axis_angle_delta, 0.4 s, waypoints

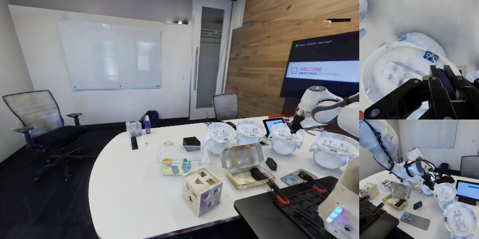R 485 -399 251, 30 -28 -91, 32 93 -18, 14. Camera -150 634 655, 89 -29 -35, -29 -96 3

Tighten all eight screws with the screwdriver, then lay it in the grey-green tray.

position: -0.2 0.4 0.9; rotation: 0.77 -0.40 -0.50 0.1; gripper: 0.0
